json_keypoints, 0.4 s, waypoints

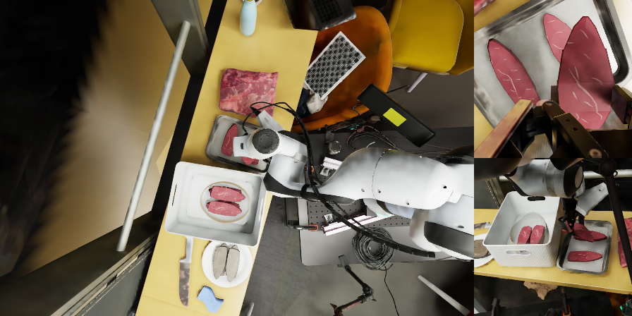R 534 -206 169, 1 0 -100, -71 70 -1, 56. Camera 603 -141 1175, 0 -3 -100, -100 2 0
{"arm": {"points": [532.7, -205.6, 289.5, 560.9, -232.5, 169.7, 506.8, -179.0, 169.2]}}

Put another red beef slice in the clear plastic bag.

{"arm": {"points": [546.0, -177.5, 351.3, 555.7, -202.9, 231.3, 535.4, -152.2, 231.3]}}
